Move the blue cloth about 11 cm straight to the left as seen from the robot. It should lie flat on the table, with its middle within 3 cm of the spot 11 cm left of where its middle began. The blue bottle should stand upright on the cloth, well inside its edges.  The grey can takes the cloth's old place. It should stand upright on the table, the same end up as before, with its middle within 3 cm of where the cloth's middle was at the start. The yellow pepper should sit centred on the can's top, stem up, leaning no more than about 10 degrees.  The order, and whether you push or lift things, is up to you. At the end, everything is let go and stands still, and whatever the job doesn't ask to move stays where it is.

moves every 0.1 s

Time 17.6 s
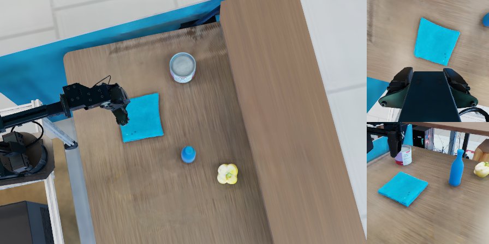C579 R466798319507599507453497588050

R506506501
R513513503498499501500
R517523504497499502500
R519532505496499504500
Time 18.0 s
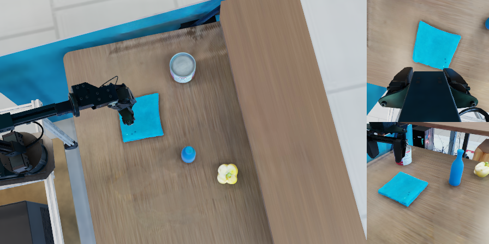C579 R469804320505600506453497588050

R514527503497499504500
R511528502497499503500
R510530501497499502500
R507530501496498503500
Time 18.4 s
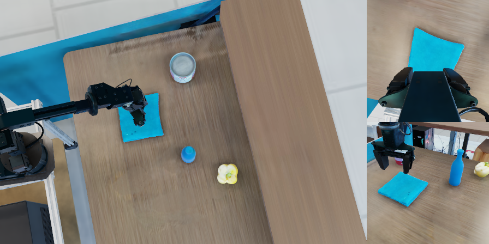C579 R474814321503600505454497589050

R504519501497498502500
R502516501498498501500
R502517501
R500518500497498502500
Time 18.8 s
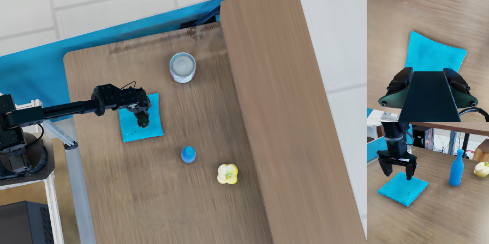C579 R476820321503600504454498589050

R500515500497498502500
R501512501
R500511501
R500511501
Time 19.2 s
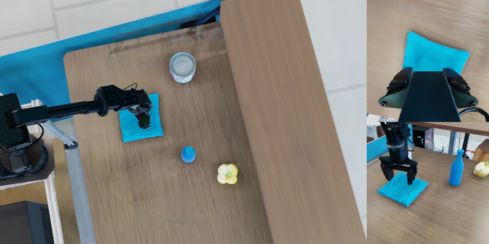C579 R476823321502600503454498589050

R500512501
R500511501
R499508501
R499506500
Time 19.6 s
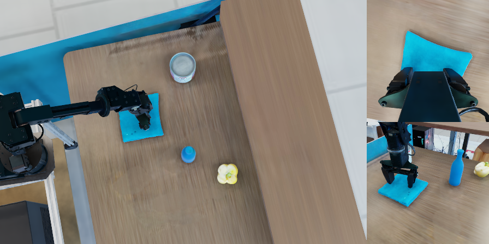C579 R476826321502600503454498589050

R500504501
R500503501
R501503501
R500503501
R500502501
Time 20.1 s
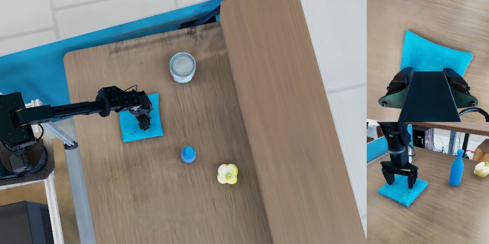C579 R476826321502600502454499589050

hold
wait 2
R499501508
R497501515
R495500523
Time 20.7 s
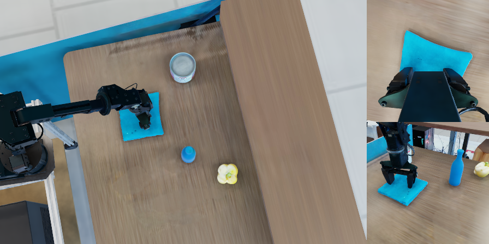C579 R476826323502600501454500589050

R492501532
R491500536
R490501536
R492501523
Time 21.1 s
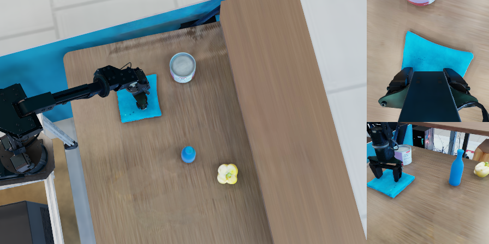C579 R474826335503600502454500589050

R493501520
R494500521
R493500521
R494501514
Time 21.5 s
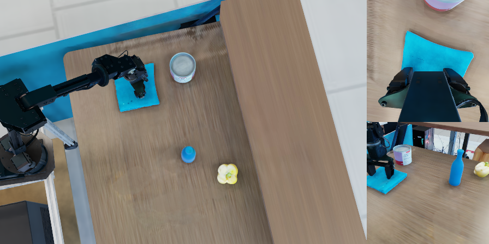C579 R472826342502600502453500588050

R494501511
R495501511
R495501511
R495501510
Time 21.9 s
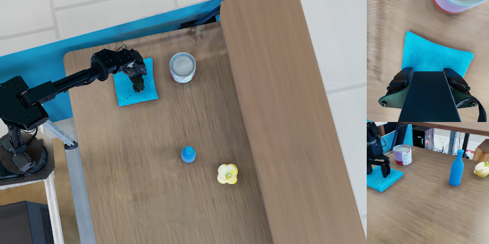C579 R471827345502600502453500588050

R495501510
R495501509
R495501509
R495501508
